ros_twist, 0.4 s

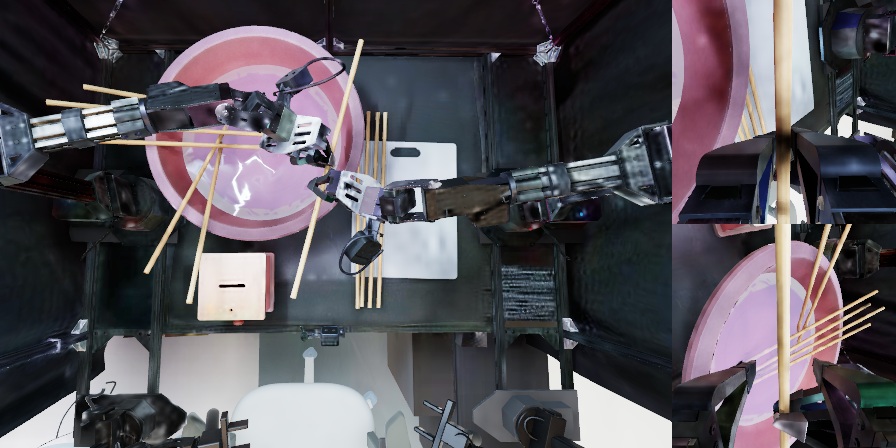R -5 13 255, 18 73 -66, 17 63 76, 50. L 50 2 252, -18 -68 -71, -18 -69 71, 5. Camera -123 -1 862, 9 -2 -100, 0 -100 2

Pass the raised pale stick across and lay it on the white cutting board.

right_twist: {linear: {x: -0.001, y: 0.001, z: 0.001}, angular: {x: 0.00, y: 0.00, z: 0.00}}
right_gripper: {position: 0.046}
left_twist: {linear: {x: 0.000, y: 0.001, z: 0.002}, angular: {x: 0.00, y: 0.00, z: 0.01}}
left_gripper: {position: 0.000}
